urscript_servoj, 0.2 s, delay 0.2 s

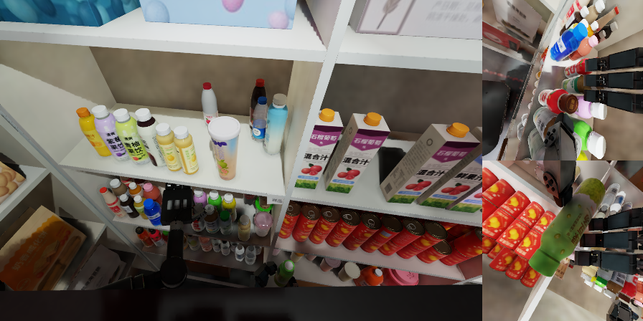R joints 68 -89 -101 -77 -120 -22 4, 252 -166 76, 86 -50 -10, -51 -86 -6, 27, tips -112 -60 135, -119 -122 124, -81 -124 122, -49 -130 117. L joints -74 -89 133 -84 -67 -74 84, 481 192 182, 11 2 -99, 70 71 9, 53, tips -110 62 133, -116 123 137, -92 141 134, -67 159 126. Torso joints 356. Base. Camera 40 0 951, 68 -1 -74, -1 -100 0
servoj([1.1852, -1.5577, -1.7556, -1.3420, -2.0999, -0.3831, 0.0632]) # right
rq_move(195) # right
set_thumb([-0.112, -0.060, 0.135]) # right
set_index([-0.119, -0.122, 0.124]) # right
set_middle([-0.081, -0.124, 0.122]) # right
set_ring([-0.049, -0.130, 0.117]) # right
servoj([-1.2849, -1.5590, 2.3224, -1.4670, -1.1670, -1.2888, 1.4701]) # left
rq_move(136) # left
set_thumb([-0.110, 0.062, 0.133]) # left
set_index([-0.116, 0.123, 0.137]) # left
set_middle([-0.092, 0.141, 0.134]) # left
set_ring([-0.067, 0.159, 0.126]) # left
set_torso([0.356])
set_base([0.000, 0.000, 0.0000])

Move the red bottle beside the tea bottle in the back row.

rq_move(200) # right
set_thumb([-0.112, -0.059, 0.135]) # right
set_index([-0.119, -0.122, 0.125]) # right
set_middle([-0.081, -0.124, 0.123]) # right
set_ring([-0.048, -0.130, 0.117]) # right
servoj([-1.2834, -1.5636, 2.3247, -1.4642, -1.1700, -1.2790, 1.4750]) # left
rq_move(138) # left
set_index([-0.116, 0.122, 0.137]) # left
set_middle([-0.091, 0.141, 0.134]) # left
